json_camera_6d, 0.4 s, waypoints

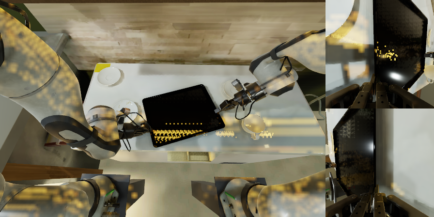R 311 14 756, -71 48 51, 65 16 75, 5. L -69 117 713, 73 9 67, 62 -50 -60, 5. Camera 709, -1 -44 -90
{"right": {"position": [0.311, 0.014, 0.756], "rotation": [-0.276, -0.861, 0.427, 0.645, 0.163, 0.746], "gripper": 0.005}, "left": {"position": [-0.069, 0.117, 0.713], "rotation": [-0.286, -0.859, 0.425, 0.618, -0.504, -0.604], "gripper": 0.005}}

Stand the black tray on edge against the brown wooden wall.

{"right": {"position": [0.311, 0.004, 0.738], "rotation": [-0.280, -0.859, 0.428, 0.626, 0.175, 0.760], "gripper": 0.000}, "left": {"position": [-0.071, 0.105, 0.692], "rotation": [-0.280, -0.859, 0.428, 0.608, -0.504, -0.614], "gripper": 0.000}}
